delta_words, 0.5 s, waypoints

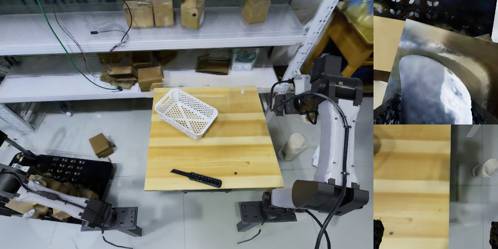R 345 564 437, 0 88 47, 100 -1 1, 94. L -745 949 279, 3 96 28, 100 -1 -5, 52. Camera 876, -1 83 55, 100 2 0

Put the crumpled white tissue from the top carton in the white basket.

L right 3 up 46 near 1 tipright 1 close 9
